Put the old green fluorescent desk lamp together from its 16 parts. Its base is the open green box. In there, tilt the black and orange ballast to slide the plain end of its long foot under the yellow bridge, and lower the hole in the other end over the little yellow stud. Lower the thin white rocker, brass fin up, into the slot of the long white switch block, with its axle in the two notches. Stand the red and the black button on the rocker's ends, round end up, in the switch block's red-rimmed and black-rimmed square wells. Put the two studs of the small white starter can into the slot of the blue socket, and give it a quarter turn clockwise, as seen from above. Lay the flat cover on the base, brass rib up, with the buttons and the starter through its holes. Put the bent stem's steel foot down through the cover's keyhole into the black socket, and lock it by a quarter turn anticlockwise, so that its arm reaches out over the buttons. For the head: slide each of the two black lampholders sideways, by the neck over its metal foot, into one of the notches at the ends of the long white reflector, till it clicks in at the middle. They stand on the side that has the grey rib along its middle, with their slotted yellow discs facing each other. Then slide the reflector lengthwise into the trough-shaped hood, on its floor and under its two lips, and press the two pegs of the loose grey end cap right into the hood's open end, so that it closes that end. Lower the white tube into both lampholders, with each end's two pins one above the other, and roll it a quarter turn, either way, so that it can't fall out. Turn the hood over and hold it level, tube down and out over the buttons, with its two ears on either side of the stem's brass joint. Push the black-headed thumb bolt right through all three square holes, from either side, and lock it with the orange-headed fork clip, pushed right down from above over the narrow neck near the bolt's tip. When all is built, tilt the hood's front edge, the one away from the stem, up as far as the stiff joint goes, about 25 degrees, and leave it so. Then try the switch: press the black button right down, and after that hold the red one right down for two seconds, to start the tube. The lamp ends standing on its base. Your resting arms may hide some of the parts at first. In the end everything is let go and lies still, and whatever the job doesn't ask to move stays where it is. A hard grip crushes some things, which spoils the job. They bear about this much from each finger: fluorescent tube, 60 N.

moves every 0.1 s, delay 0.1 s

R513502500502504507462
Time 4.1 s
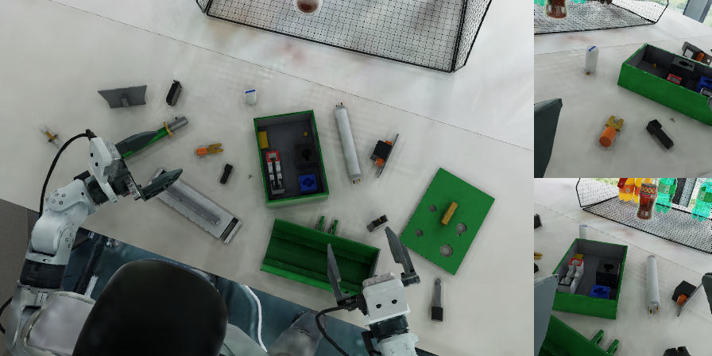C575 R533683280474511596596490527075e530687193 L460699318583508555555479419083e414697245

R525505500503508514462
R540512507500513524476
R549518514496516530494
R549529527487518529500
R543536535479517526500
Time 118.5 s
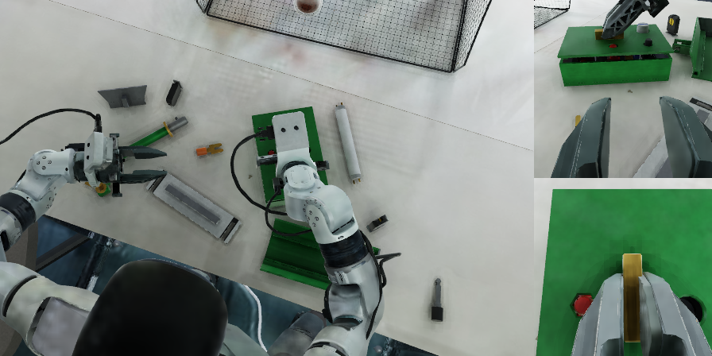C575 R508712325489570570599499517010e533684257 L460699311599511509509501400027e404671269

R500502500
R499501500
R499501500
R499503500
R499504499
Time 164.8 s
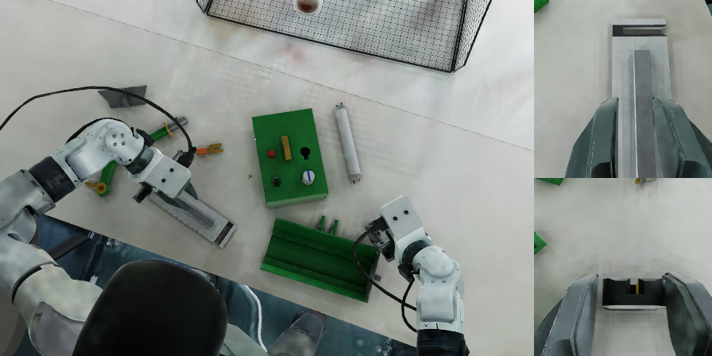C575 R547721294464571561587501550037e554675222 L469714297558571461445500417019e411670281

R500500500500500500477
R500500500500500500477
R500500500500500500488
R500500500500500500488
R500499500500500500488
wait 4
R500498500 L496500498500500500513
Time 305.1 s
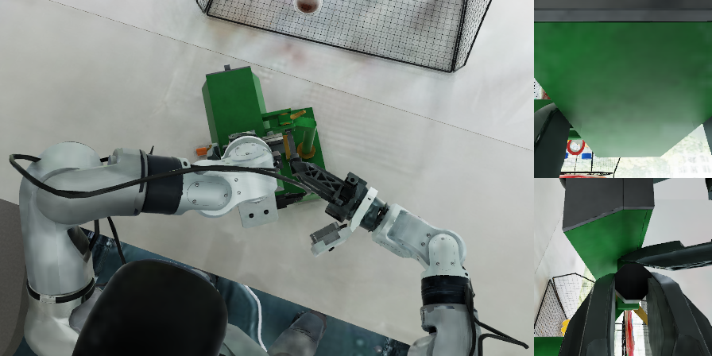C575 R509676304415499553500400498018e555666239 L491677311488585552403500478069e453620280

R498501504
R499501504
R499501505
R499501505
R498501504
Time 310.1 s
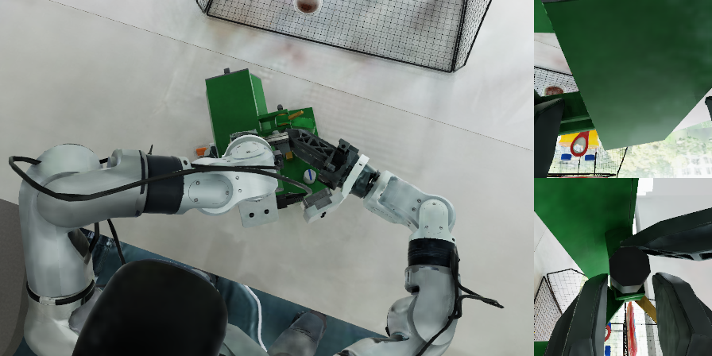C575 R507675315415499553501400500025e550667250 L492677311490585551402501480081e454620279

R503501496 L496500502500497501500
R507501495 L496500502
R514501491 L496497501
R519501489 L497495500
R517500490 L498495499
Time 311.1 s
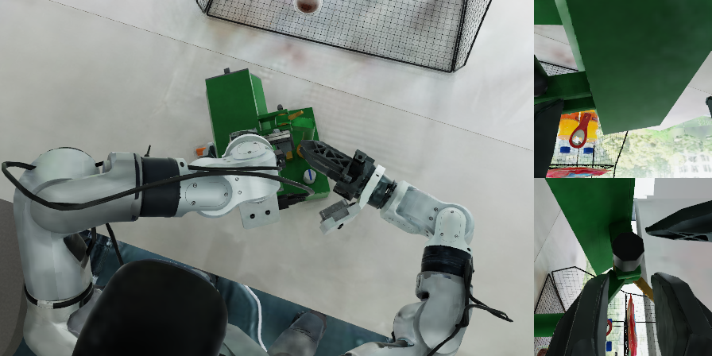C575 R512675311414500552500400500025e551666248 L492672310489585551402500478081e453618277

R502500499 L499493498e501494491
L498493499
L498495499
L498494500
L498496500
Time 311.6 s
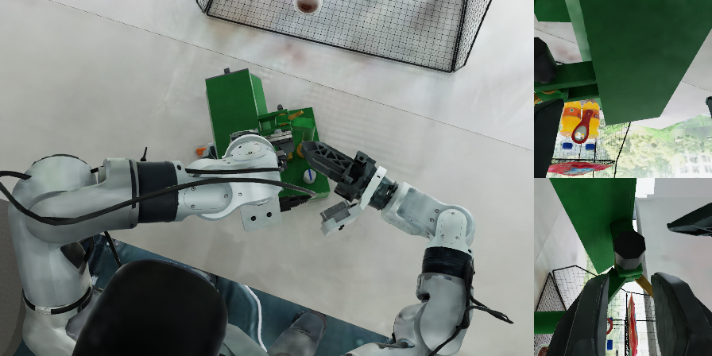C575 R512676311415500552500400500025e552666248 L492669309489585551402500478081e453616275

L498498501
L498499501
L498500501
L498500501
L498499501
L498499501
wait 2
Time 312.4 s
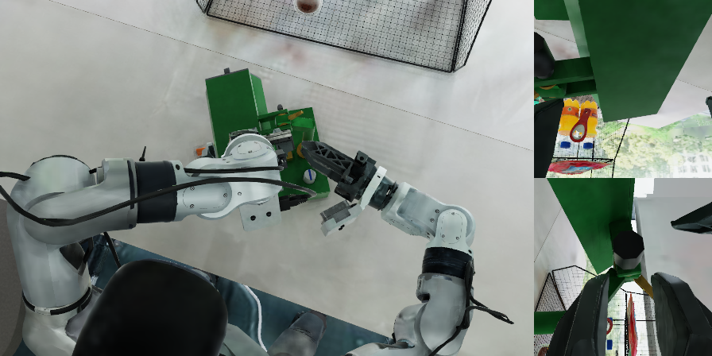C575 R512675311415500552501400500025e552666246 L492669309488585551402500478081e452616275

hold
R497500491493501504510 L498500501494498495460
R494499481486501508510 L496500501487497490460
R491496472477501514506 L493501501477496484464
R488494470471501518500 L492501500471497481483
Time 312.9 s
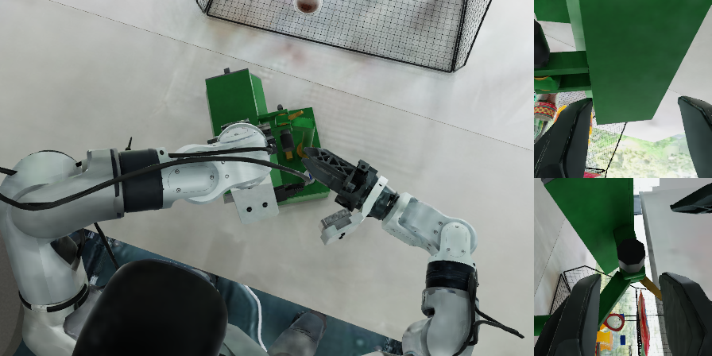C575 R512675304416502555509402519035e555663240 L489668310498594534405509470035e446619278

R491493475467502521500 L490501500469495479494
R494494481465502521500 L489501499470494478500
R500495491465503521500 L487503500472490477500
R505494498465503521500 L485503501473488476500e472517506
R509494508466503521500 L484507502475485476500e473517503
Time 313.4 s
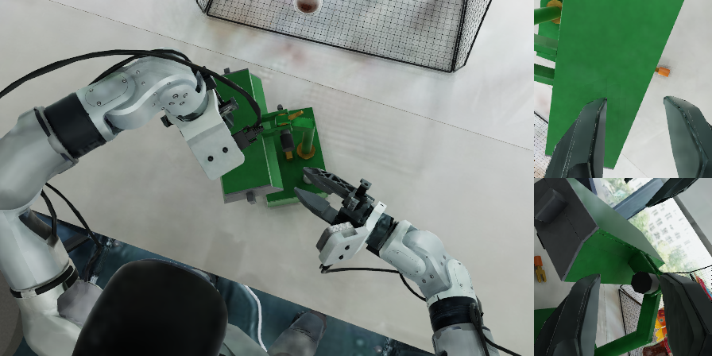C575 R512672297418507556534426558035e557656232 L482670312527596497417521448032e432627284

R512495515465503520500 L483510503476482477500
R516496524465503520500 L482517504477479478500
R518497529465503519500 L483519505480477479500
R519498533468504517500 L484526506482474481500
R519500534471504515500 L485531506483473482500
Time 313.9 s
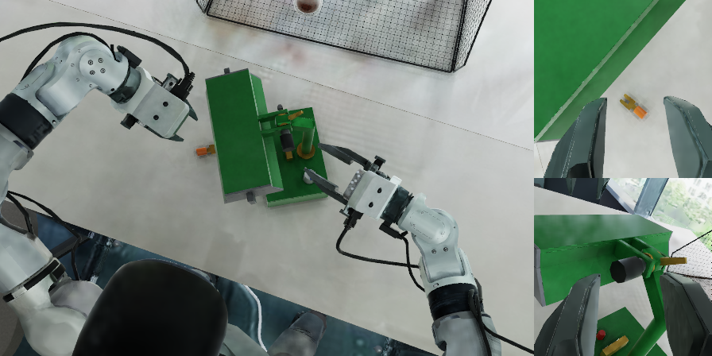C575 R517669307417512554550475583035e557654237 L470678317560578486452521415032e419636283

R516501527478503511500 L488539506485470485500
R514502521484503508500 L491544507487469487500
R509502512492502503500 L494552506489468490500
R504501506497501501500 L496557506491468491500
R502500502 L501552505494472494500
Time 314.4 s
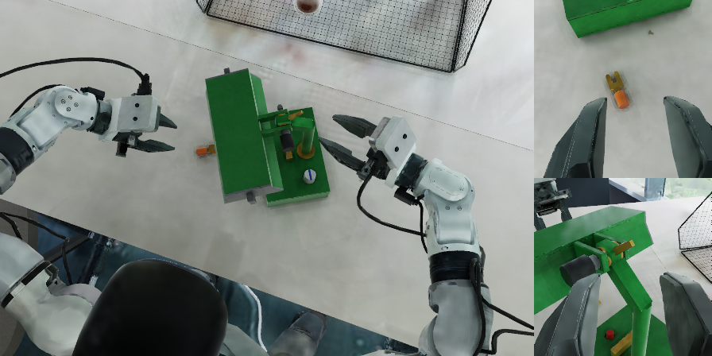C575 R521669315417514554555500584035e555655244 L462701321574567508504507400032e412645281

L505546505496476495500
L508532503498484497500
L507522502499488497500
L507509501500494497500
L507503498499498497500
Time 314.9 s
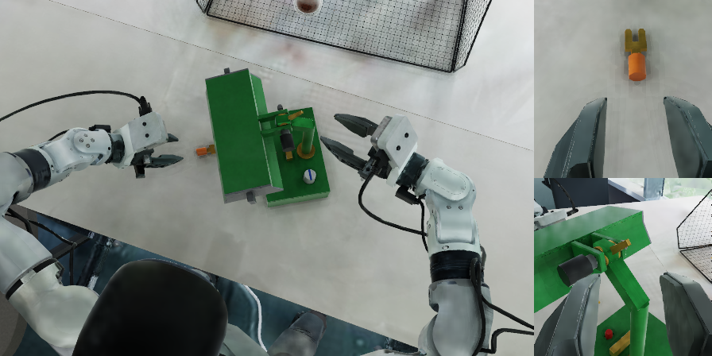C575 R521669316417514554555500584035e554655245 L462716323571566525530503405032e413651284

L507499497
L506499497
L506499497
L506499496
L505499497
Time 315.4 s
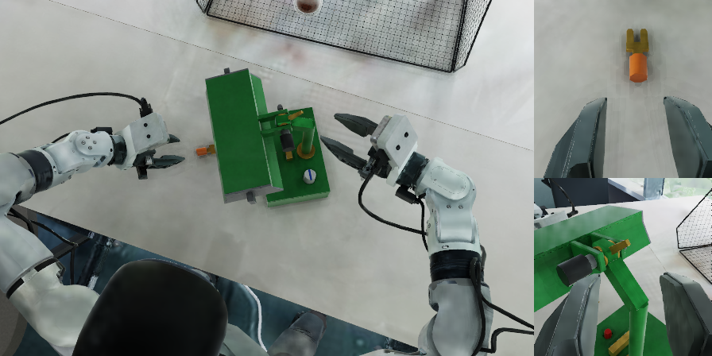C575 R521669316417514554555499584035e554655245 L463716323571565525531503405032e413652284

L504499498
L502499499
hold
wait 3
L504505502
L509510503499500500500
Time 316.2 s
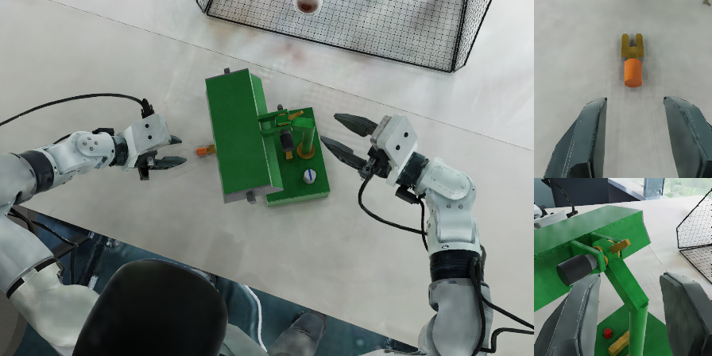C575 R521669316417515554555499584035e554655245 L465717322573565523529501404032e415653285

L511512505498500500500
L508510508
L505506507
L505505506
L505504506
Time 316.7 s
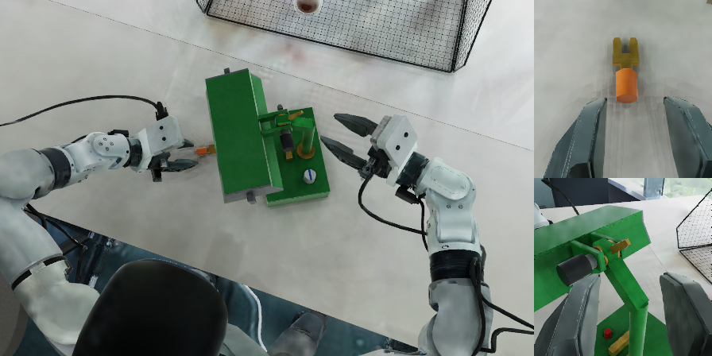C575 R521669316417515554555499584035e554655245 L469722323573565521529499404032e418656288

L505505505
L503504505
L504505505
L504505505
L503503505
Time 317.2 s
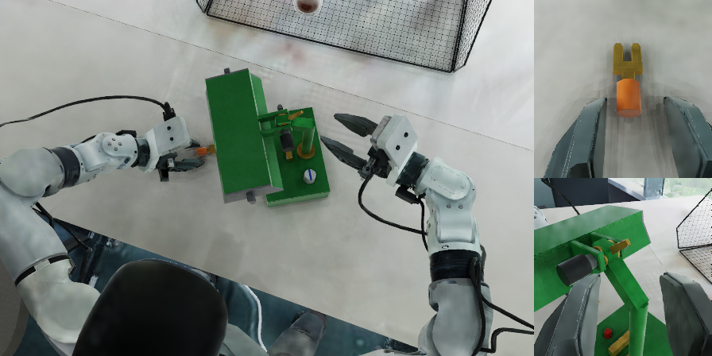C575 R521669316417515554555499584035e554655245 L471724324573565521529499404032e420657289

L500500504
L499500503
L498500502
L498500502
L498500502
L499500502
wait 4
L500500500500500500469
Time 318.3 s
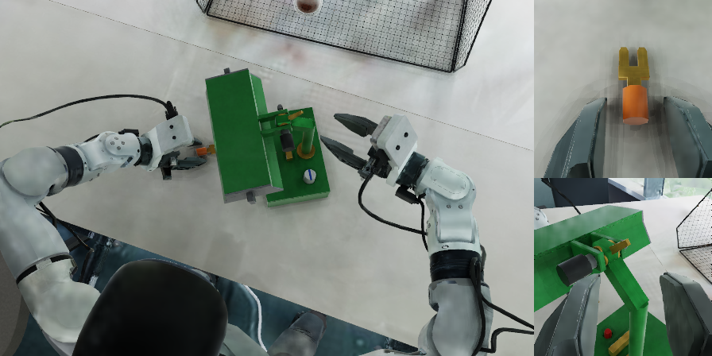C575 R521669316417515554555499584035e554655245 L471724325573565522530500405032e420658290

L500500500500500500469
L500500499499501500483
L500500499499501500489
L500500500500500500489
L500500500500500500489
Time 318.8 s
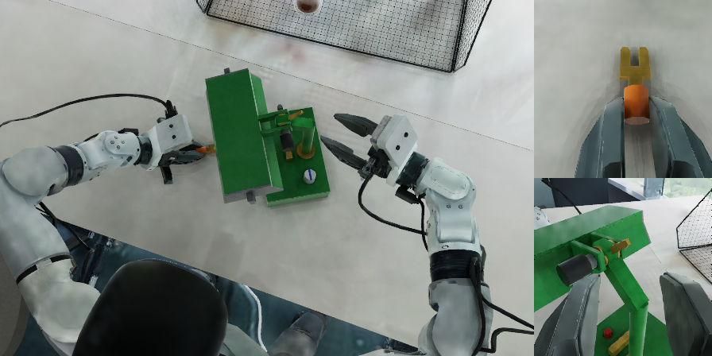C575 R521669316417515554555499584035e554655245 L471724325573565522530500405013e420658290

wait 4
L500499500
L500497500
L500496499
L500496499
L500491499
L500485499
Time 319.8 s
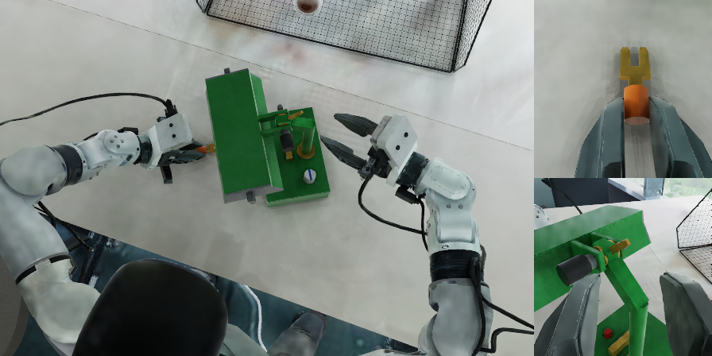C575 R521669316417515554555499584035e554655245 L471722325573565522530500405013e419656289

L479478495505514502490
L459477490510528504490
L454471490515537507490
L461466491516540509490
L473461491517539512490
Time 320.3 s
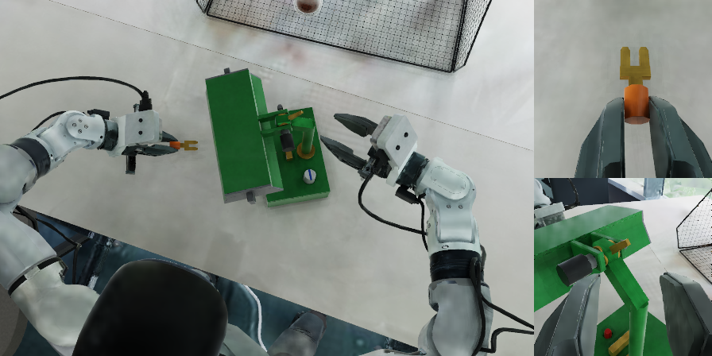C575 R521669316417515554555499584035e554655245 L458710322574567504493515401013e415651285

L481457493518537514490
L494453494520535516490
L502453495520532519490
L515452495521530521490
L524452496522528523490
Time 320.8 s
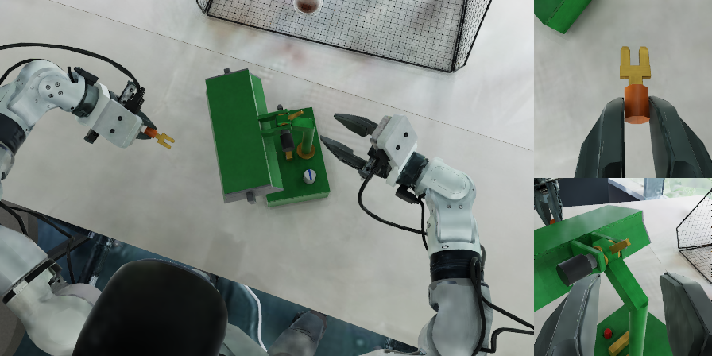C575 R521669316417515554555499584035e554655245 L458685320550586495435534432013e418638283

L535453498523524524490
L541452500525520524490
L547455502525515523490
L550457505525511521490
L556465508526507519490
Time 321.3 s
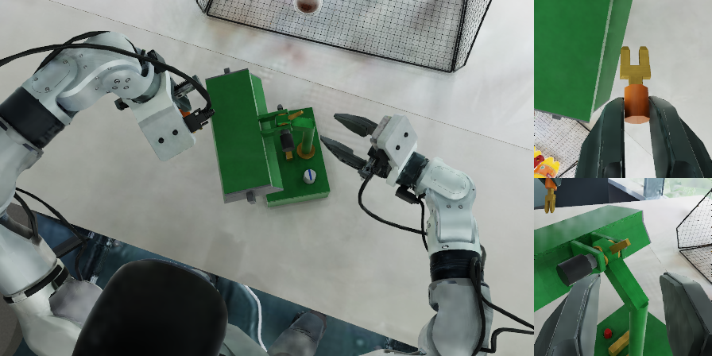C575 R521669316417515554555499584035e554655245 L476667320519597516409524466013e433626282

L560469511528505517490
L556485512525502514490
L549496513522500510490
L533501513516498505490
L523503512512497503490
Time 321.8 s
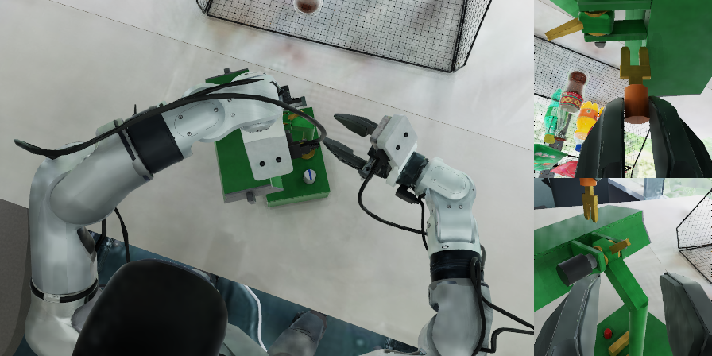C575 R521669316417515554555499584035e554655245 L501663322500588547402510482013e457622280

L509500510507497501490
L502498509504497500490
L497497508502497499490
L497497506502498499490
L497498505
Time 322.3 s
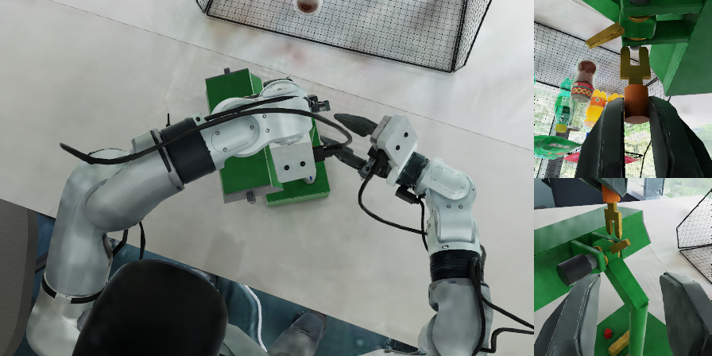C575 R521669316417515554555499584035e554655245 L504664323499586551402510481013e463624279

L497498505
L497498504
L498498503
L499499502
hold
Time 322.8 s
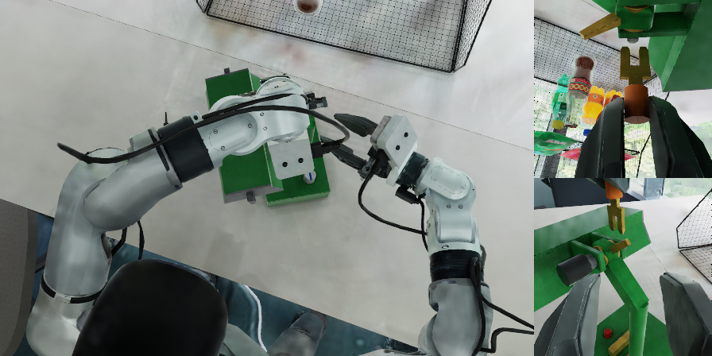C575 R521669316417515554555499584035e554655245 L504663325498585552403510480013e462624279

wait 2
L500501500
L500502500
L500503500
L500503500
L500503500
L500504500
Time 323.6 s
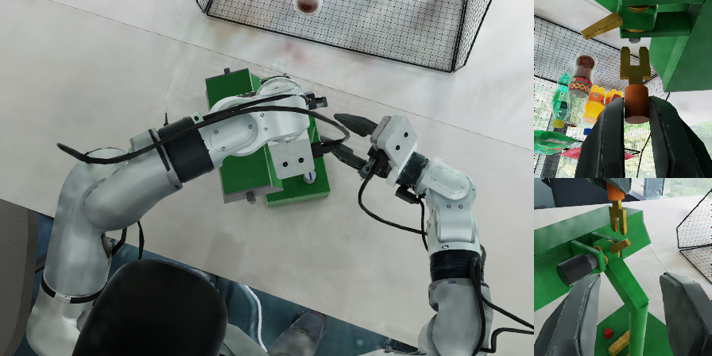C575 R521669316417515554555499584035e554655245 L504664325499585552403511480013e462624279

L500505500
L500506500
L500506499e504499497
L500506499e504499496
L500507498
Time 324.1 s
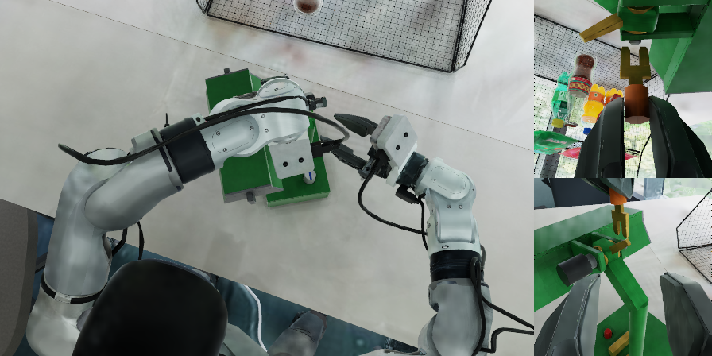C575 R521669316417515554555499584035e554655245 L504665325498585553403511479013e463624279

L501507498
L501506498
L501504499
L501503499
L501502499
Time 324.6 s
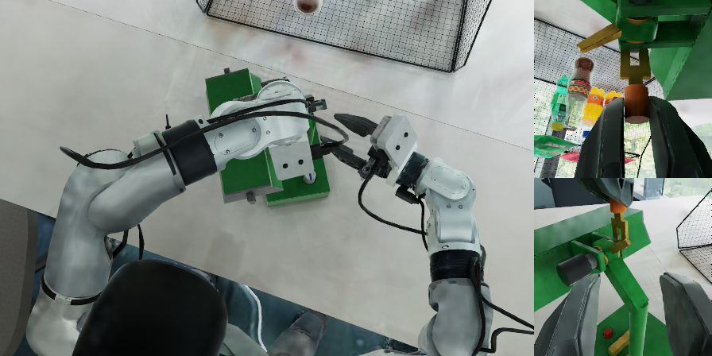C575 R521669316417515554555499584035e554655245 L504666325498585553403511480013e463624279

L501502499
L500502499
L500502499
hold
hold
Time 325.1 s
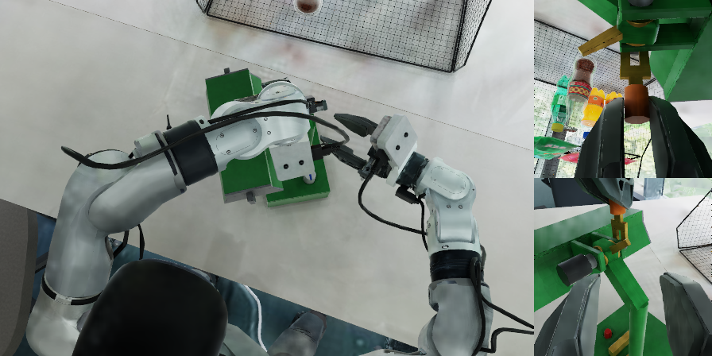C575 R521669316417515554555499584035e554655245 L504667325498585552403510480013e463624279

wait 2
L500502500
L500504500
L500505500
L500505500
L500505500
L500505499
L500505499
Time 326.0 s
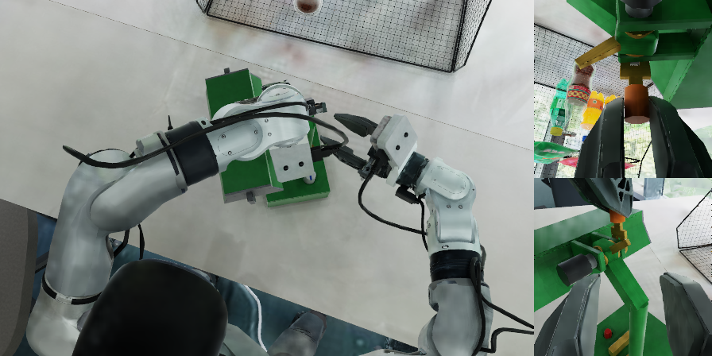C575 R521669316417515554555499584035e554655245 L504669325498585552403510480013e463624279

L500505499
L500505499
L500505499
L500504499
L500503499
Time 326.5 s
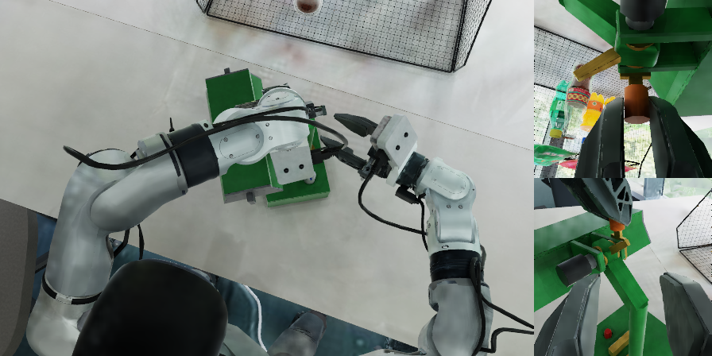C575 R521669316417515554555499584035e554655245 L504670325498585552403511479013e463624279

L500503499
L500503499
L500503499
L500503499
L500502499
L500502499
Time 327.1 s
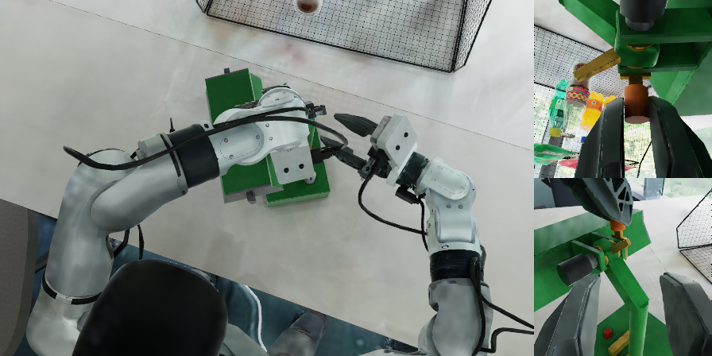C575 R521669316417515554555499584035e554655245 L504670325498585553403511479013e463624279

L500502499
L500502499
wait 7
L500500500500500500514
L500498501501499500509
L499498501501499500506
L499495503
L499494503
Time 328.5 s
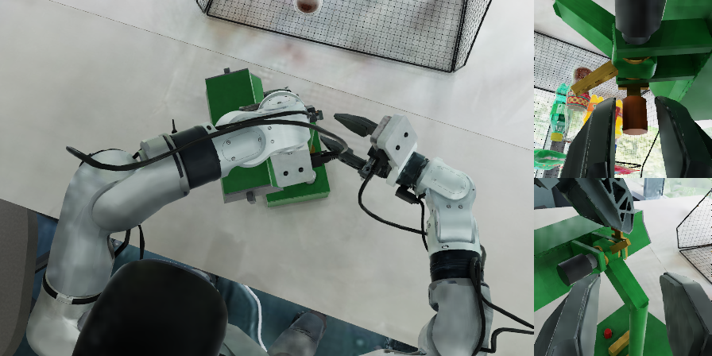C575 R521669316417515554555499584035e554655245 L504672324498585552402509480022e464624279

L500494503
L500491501
L500488500
L500484497
L501482496
